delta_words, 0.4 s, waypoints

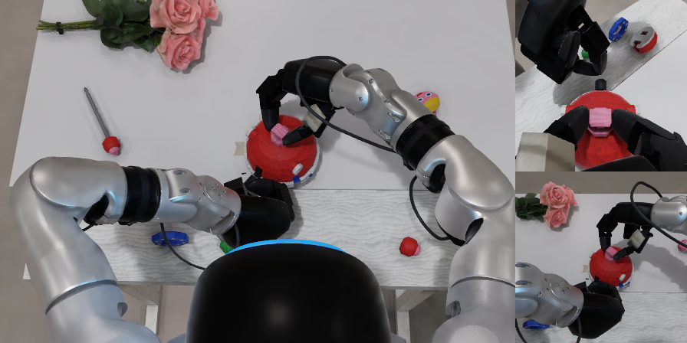R -13 731 332, -47 72 -52, -74 -1 67, 18, tips -8 64 126, -12 91 123, -48 36 55. L -67 793 266, -19 64 74, 53 70 -48, 0, tips 14 82 119, 14 86 124, 51 47 52. Camera 845, -6 93 35, 100 6 0

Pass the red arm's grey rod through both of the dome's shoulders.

R right 2 down 4 near 2 tipnear 1 tipright 1 close 18t500500500i500500500 L left 9 down 6 near 9 tipnear 1 tipleft 1t500500500
